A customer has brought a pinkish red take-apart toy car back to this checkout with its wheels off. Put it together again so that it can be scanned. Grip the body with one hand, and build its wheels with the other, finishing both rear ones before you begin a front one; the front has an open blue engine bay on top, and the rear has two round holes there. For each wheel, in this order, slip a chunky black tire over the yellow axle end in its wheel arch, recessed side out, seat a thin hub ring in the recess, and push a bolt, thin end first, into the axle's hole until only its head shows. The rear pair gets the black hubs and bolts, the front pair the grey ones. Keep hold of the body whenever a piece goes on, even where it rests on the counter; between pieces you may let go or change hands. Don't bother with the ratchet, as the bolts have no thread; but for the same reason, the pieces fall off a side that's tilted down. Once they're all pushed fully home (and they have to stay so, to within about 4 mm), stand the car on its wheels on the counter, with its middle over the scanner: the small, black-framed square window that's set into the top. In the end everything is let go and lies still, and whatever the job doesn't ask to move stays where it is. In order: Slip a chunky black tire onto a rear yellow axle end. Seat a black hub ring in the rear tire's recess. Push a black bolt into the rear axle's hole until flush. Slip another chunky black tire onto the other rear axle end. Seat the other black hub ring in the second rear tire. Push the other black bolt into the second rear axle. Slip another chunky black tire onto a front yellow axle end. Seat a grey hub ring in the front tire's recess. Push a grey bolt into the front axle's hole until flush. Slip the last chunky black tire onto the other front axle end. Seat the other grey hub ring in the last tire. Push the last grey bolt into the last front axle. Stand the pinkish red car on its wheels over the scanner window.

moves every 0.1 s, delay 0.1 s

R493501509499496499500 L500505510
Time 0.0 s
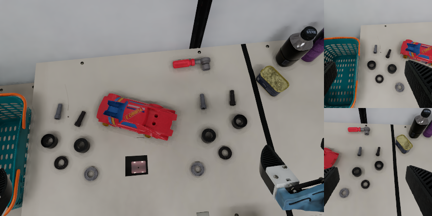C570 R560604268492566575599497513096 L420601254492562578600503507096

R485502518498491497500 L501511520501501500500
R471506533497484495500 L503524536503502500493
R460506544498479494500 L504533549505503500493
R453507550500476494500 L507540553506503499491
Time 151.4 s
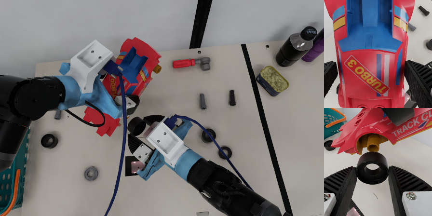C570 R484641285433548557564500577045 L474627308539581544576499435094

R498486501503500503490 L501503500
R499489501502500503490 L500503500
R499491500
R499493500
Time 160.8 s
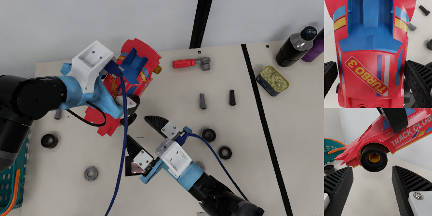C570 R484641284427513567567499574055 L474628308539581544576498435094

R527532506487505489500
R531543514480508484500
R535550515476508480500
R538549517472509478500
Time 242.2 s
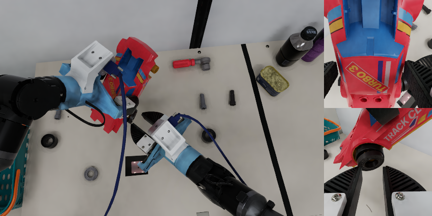C570 R483644291431536562567500574029 L473628308539581544576499435093

R498499499
R498499499
R498499499
R498499499
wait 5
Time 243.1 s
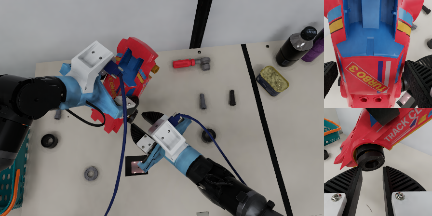C570 R483644291431536562567500574029 L474628308539581543576498435093

hold
hold
hold
hold
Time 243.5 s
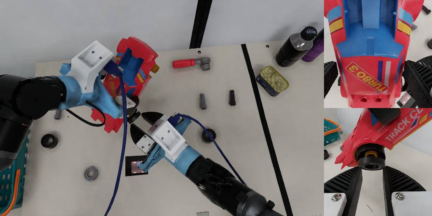C570 R483644291431536562567500574029 L474628308539581544576498435093

R499501501502499502500
R499502501504498505500
R498503501504498504500
R499505501
R500505502
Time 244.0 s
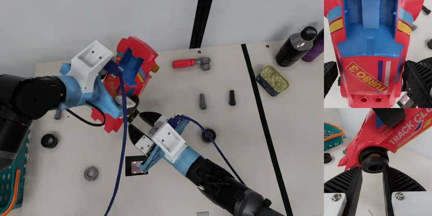C570 R482644291428531562565500576029 L474628308539581544576498435093

R500505502
R500504503
R500503503
R499502503
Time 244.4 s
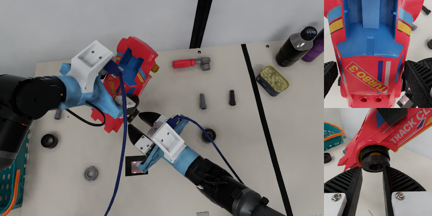C570 R481645291428531562565500576029 L474628308539581544576498435093

R499500503
R498499503
R498498504
R499499504
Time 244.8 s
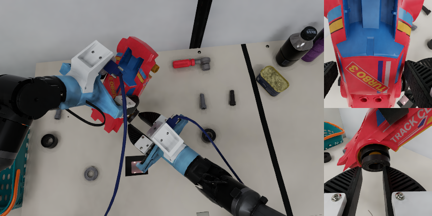C570 R481645291428531562565499576029 L474628308539581544576498435093

R499499504
R499500503
R499500503
R500501503
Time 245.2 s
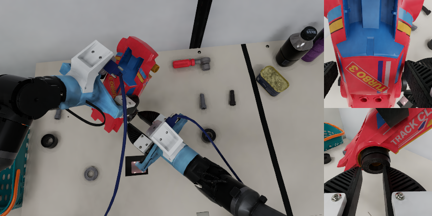C570 R481644291428531562565499576029 L474628308539581544576499435093

R500501503
R501501502
hold
hold
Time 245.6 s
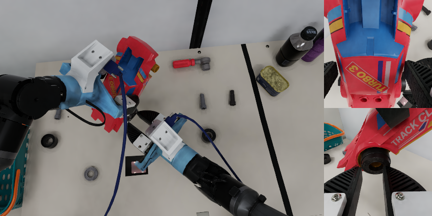C570 R480644292428531562565499576029 L474628308539581544576499435093

R502501502499501500500
R504501503
R504501503
R504501504
R504500503
R502500502
hold
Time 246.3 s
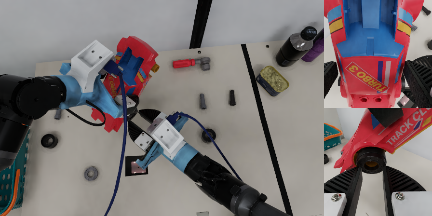C570 R481644293428531562566500575029 L474628308539581544576499435093

R500499501
R500499501
R500499501
R499499501
